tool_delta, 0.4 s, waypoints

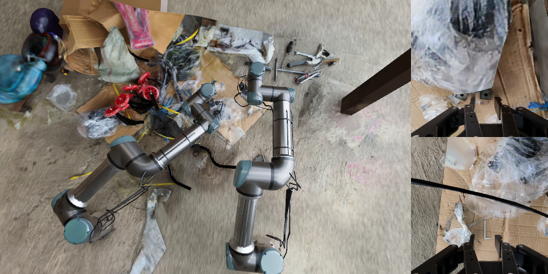R 251 1245 598, 4 100 4, -81 1 58, 41. L -5 1310 614, -5 95 31, -90 9 -43, 39. Camera 1344, 0 96 27, 100 0 0

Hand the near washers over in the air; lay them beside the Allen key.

R500500500500500500501 L503501512500500500501
